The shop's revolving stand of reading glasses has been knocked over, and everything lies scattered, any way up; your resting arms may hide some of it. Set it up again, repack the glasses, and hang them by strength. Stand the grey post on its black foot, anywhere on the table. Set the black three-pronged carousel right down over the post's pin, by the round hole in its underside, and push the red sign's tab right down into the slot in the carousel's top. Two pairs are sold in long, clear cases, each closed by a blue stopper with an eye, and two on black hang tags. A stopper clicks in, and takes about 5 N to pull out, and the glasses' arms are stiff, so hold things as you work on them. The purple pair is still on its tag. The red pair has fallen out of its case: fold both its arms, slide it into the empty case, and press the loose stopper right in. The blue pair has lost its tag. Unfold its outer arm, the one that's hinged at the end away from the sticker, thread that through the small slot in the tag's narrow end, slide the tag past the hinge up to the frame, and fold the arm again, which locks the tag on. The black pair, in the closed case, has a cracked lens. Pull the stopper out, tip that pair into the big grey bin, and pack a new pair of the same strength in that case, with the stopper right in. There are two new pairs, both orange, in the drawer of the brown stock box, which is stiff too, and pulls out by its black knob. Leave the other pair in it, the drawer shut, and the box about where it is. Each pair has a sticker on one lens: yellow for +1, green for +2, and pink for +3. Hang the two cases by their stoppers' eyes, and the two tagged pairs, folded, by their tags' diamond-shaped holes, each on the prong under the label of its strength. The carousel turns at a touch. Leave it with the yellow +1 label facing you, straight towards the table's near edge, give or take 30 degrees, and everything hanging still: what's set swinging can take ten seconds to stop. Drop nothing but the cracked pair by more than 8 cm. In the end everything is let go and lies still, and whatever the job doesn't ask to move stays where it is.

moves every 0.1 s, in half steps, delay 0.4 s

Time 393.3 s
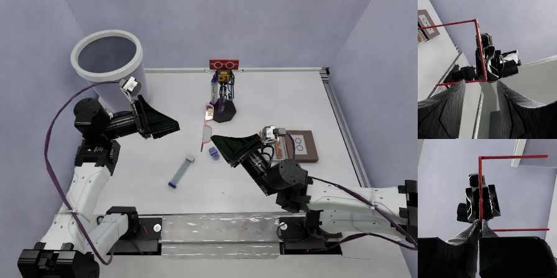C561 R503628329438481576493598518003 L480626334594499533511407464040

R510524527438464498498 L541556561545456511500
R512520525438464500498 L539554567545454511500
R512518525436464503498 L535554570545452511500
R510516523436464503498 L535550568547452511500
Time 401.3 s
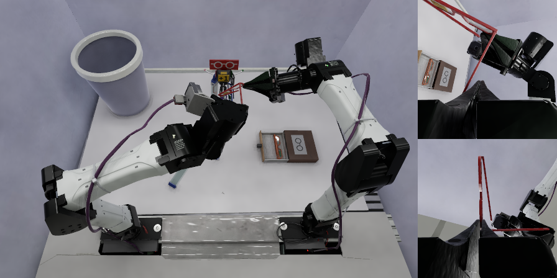C561 R523624365406534505510540409003 L523621346532529590540410515000

L474468554544518499500
L476462556544520501500
L484454551540518499500
L487446543536516499500
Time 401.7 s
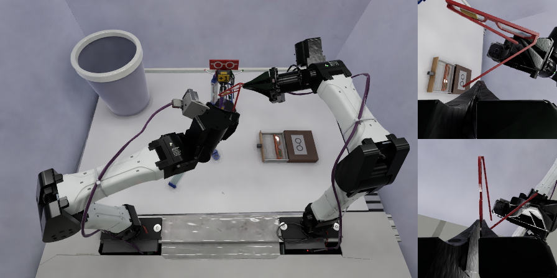C561 R523624365406534505510540409003 L518633350536526590548413507000

L494446532530514498500
L498456526522510498500
L498468526516508499500
L500476526514504501500
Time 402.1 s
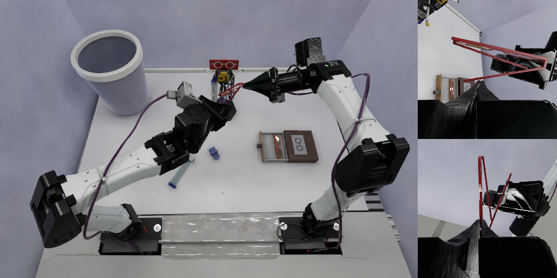C561 R523624365406534505510540409003 L513633360542513590550414489000

L498476522512502499500
L497472516510502497500
L498474498510500495520
L497478488510500495520
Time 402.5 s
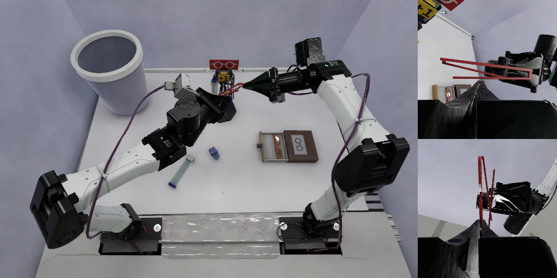C561 R523624365406534505510540409003 L513630362545508589550415482000

L499480480510498495518
L495482482510498495500
L493480480510498495521
L489474481510496495521
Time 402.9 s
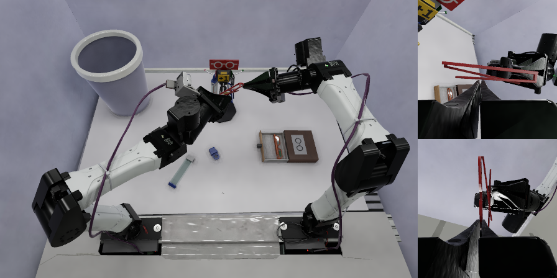C561 R523624365406534505510540409003 L513631363547508588550416481018

L487472481510496495515
L490474479510496495500
L489478481510496495500
L489480483510496495500
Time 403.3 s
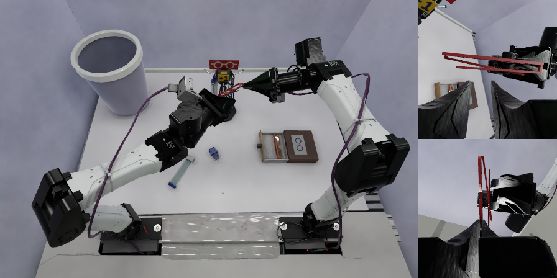C561 R523624365406534505510540409003 L514633361547508588551416481039

L487478489508496495500
L487474493510496493500
L488470497510496493500
L488472497508496493500
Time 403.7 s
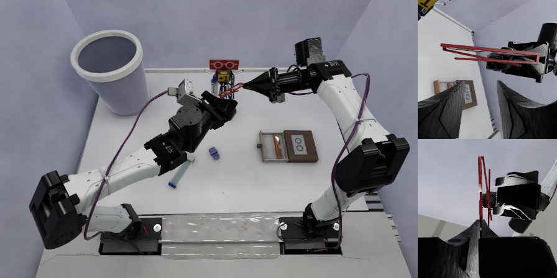C561 R523624365406534505510540409003 L515634358547508588551416480040

L490472497508498495500
L490472497508498495500
L490474497508498495500
L494482498506498496500
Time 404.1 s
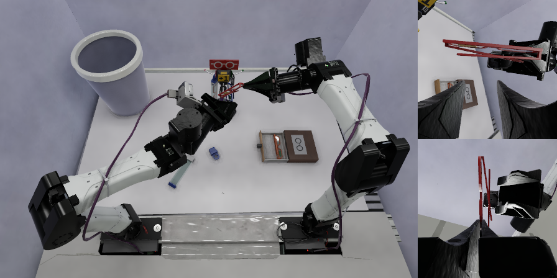C561 R523624365406534505510540409003 L515634358547507588551416480040

L498494500
L500504500
L502508500
L502508500
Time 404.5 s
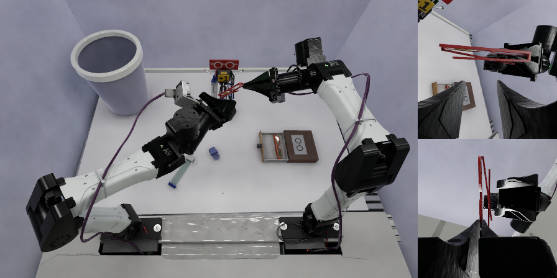C561 R523624365406534505510540409003 L513630357546503589548415478040

L502506500
L502506500
L502506500
L502506500
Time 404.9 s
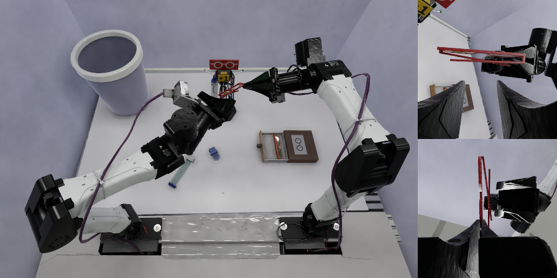C561 R523624365406534505510540409003 L513630357546502589548415477040

L502506502
L502506502
L503504508508504505482
L503504514519508507482
L505500520527512508471
L508496524533514508484
L506484528528512504483
L506476524522510502495
L506470522516508499500
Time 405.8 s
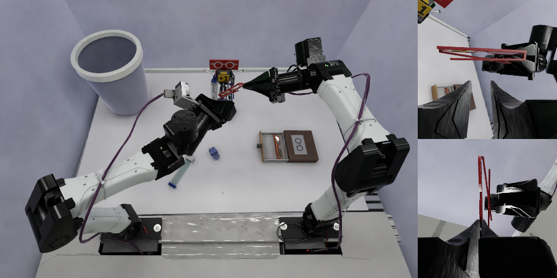C561 R523624365406534505510540409003 L513631357547500588550417474021

L504470522510506497500
L502468526506504496500
L502464528504502496500
L502456530504502494500
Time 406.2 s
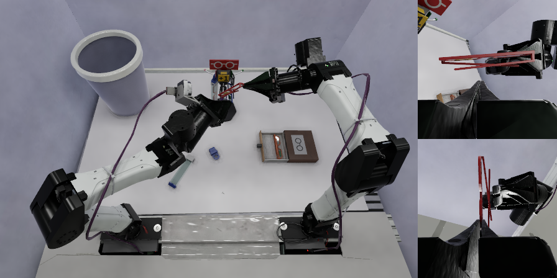C561 R523624365406534505510540409003 L514632361551493586552423463000

L502454530504500494500
L502466524
L501474518
L498480498489494491500
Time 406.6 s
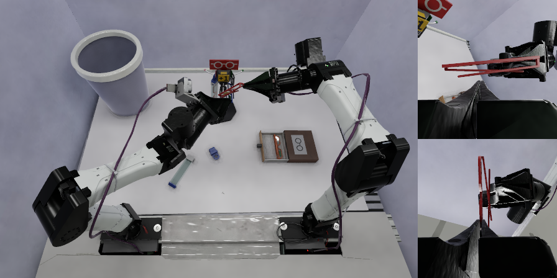C561 R523624364406534505510540409003 L514631363552493585552423462000

L494486478477488488500
L494486474473486486500
L492476474475486484500
L485460493485488485500
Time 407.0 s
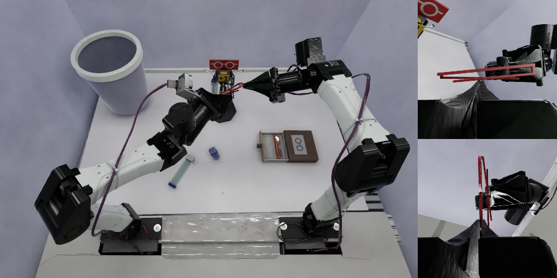C561 R524624365406534505509540409003 L514630364552493585552423462000

L483458511493490486500
L487458519497492490500
L490456523499496490500
L492454525501496492500
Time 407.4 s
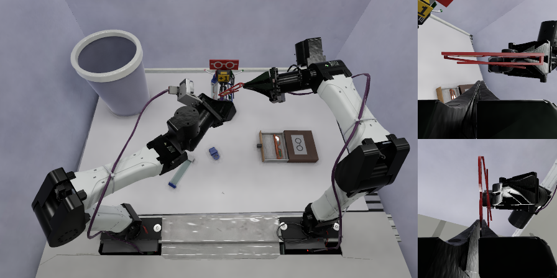C561 R524624365406534505509540409003 L515634361548502587552419474000

L490456531501496492500
L494468525500498494500
L497476518
L502486500500502496520
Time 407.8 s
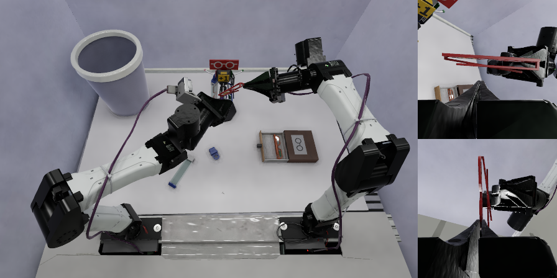C561 R524624365406534505509540409003 L514632361547504588551417477000

L505492488500502496520
L505494480500500494518
L501494484
L499496482500500494521
